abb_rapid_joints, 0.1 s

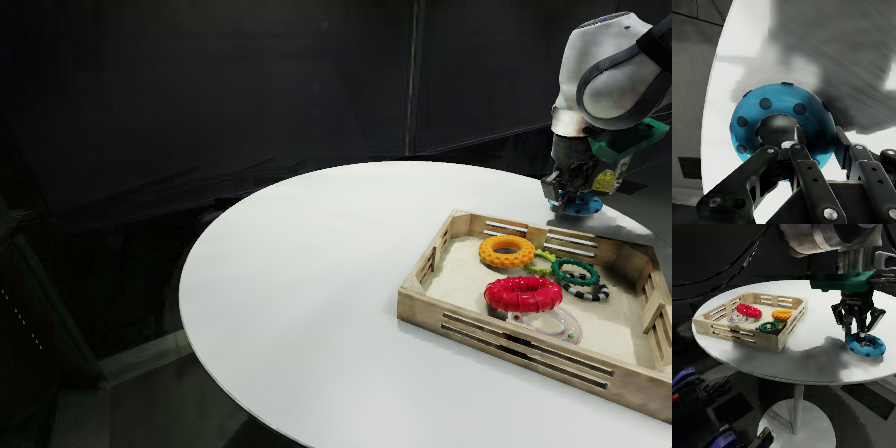R joints -3 23 -10 -119 -12 142 5, 575 -156 23, -3 -17 -98, 10 98 -17, 30. Camera 281 573 350, 76 -43 -48, -51 -86 -5
MoveAbsJ [-2.9,22.9,-10.1,-118.8,-12.4,142.1,4.8], vmax, fine, tool0;
g_MoveTo 29.7;

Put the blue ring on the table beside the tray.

MoveAbsJ [-2.9,22.6,-10.1,-120.0,-12.4,144.1,5.0], vmax, fine, tool0;
g_MoveTo 4.5;
